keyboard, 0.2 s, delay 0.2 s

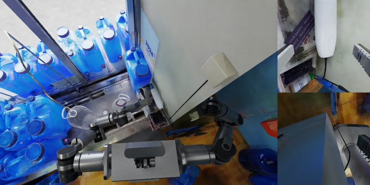R 444 1103 258, 0 100 2, 8 2 -100, 78. L 70 1119 316, 70 63 34, 58 -78 24, 67. Camera 1469, -1 94 35, 100 1 0

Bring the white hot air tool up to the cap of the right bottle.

L> d10 f12 w3 i1 l2 x1
